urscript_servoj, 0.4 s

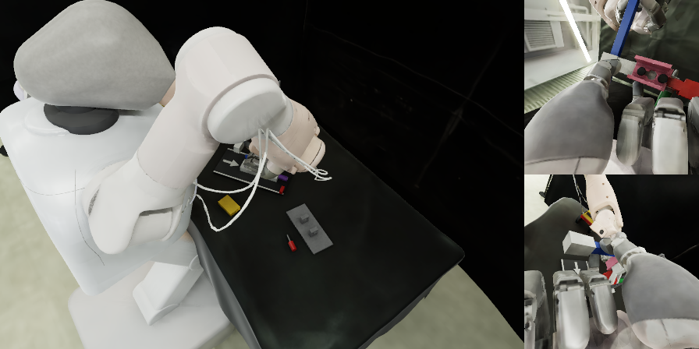R joints 154 -13 -89 118 65 33 -19, 327 -60 282, -26 96 -10, 5 12 99, 11, tips -41 -87 195, -39 -105 194, -22 -78 97, -3 -80 91, 16 -85 80. L joints 51 -46 18 89 -14 26 8, 413 17 240, -31 -86 41, 64 -50 -58, 33, tips -45 76 196, -43 118 197, -25 78 97, -3 80 93, 15 86 83. Camera -18 -594 950, 36 49 -79, 80 -61 -1
servoj([2.6930, -0.2224, -1.5562, 2.0659, 1.1392, 0.5758, -0.3338]) # right
rq_move(225) # right
set_thumb([-0.041, -0.087, 0.195]) # right
set_index([-0.039, -0.105, 0.194]) # right
set_middle([-0.022, -0.078, 0.097]) # right
set_ring([-0.003, -0.080, 0.091]) # right
set_little([0.016, -0.085, 0.080]) # right
servoj([0.8847, -0.7973, 0.3224, 1.5458, -0.2456, 0.4458, 0.1369]) # left
rq_move(169) # left
set_thumb([-0.045, 0.076, 0.196]) # left
set_index([-0.043, 0.118, 0.197]) # left
set_middle([-0.025, 0.078, 0.097]) # left
set_ring([-0.003, 0.080, 0.093]) # left
set_little([0.015, 0.086, 0.083]) # left

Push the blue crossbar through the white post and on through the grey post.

servoj([2.6642, -0.2097, -1.5314, 2.0196, 1.1722, 0.5734, -0.3588]) # right
rq_move(255) # right
servoj([0.8848, -0.7976, 0.3227, 1.5452, -0.2454, 0.4445, 0.1372]) # left
rq_move(163) # left
set_index([-0.043, 0.117, 0.196]) # left
